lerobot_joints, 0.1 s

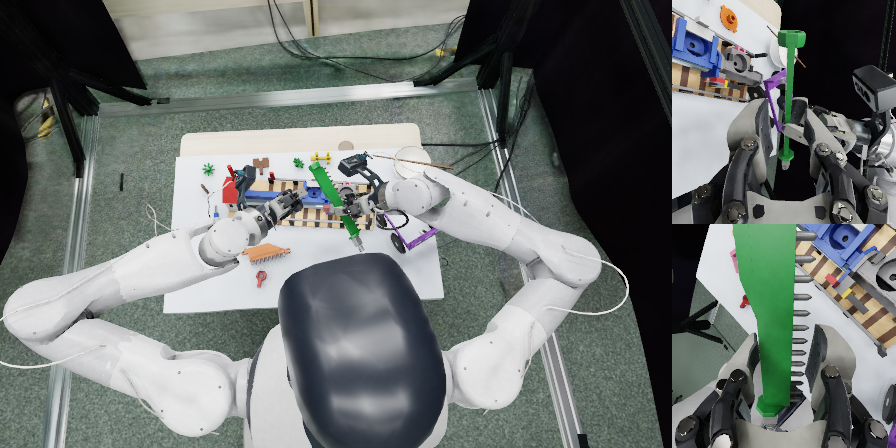R joints -3 -39 -1 -111 29 21 47, 409 -26 222, 18 67 -72, 52 -69 -51, 43. L joints -13 -25 26 -132 -76 15 14, 425 76 288, 63 -63 -46, 9 -53 84, 28. Camera 9 16 1235, 33 -2 -94, -5 -100 0
{"right_j1.pos": -3.5, "right_j2.pos": -38.5, "right_j3.pos": -0.6, "right_j4.pos": -110.7, "right_j5.pos": 29.0, "right_j6.pos": 20.7, "right_j7.pos": 46.8, "right_grip.pos": 34, "left_j1.pos": -12.6, "left_j2.pos": -25.0, "left_j3.pos": 25.8, "left_j4.pos": -131.7, "left_j5.pos": -76.3, "left_j6.pos": 14.9, "left_j7.pos": 14.3, "left_grip.pos": 22}

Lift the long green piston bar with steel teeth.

{"right_j1.pos": -3.9, "right_j2.pos": -38.5, "right_j3.pos": -0.4, "right_j4.pos": -110.5, "right_j5.pos": 29.2, "right_j6.pos": 20.3, "right_j7.pos": 46.7, "right_grip.pos": 0, "left_j1.pos": -10.1, "left_j2.pos": -30.2, "left_j3.pos": 26.0, "left_j4.pos": -131.7, "left_j5.pos": -75.6, "left_j6.pos": 14.0, "left_j7.pos": 23.2, "left_grip.pos": 21}
